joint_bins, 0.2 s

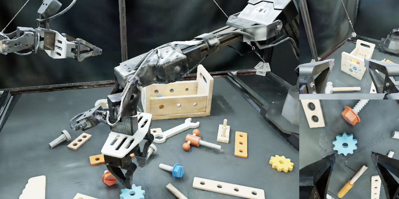R joints 14 42 -31 0 78 48, -138 48 53, 0 -1 -100, 83 -55 1, 61. L joints 26 -23 59 1 -23 -6, 167 113 234, 40 -89 -23, -90 -43 8, 61. Camera -589 108 469, 87 -18 -47, -20 -98 0

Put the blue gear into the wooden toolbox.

128 129 128 128 128 129 255 128 128 128 127 128 129 255
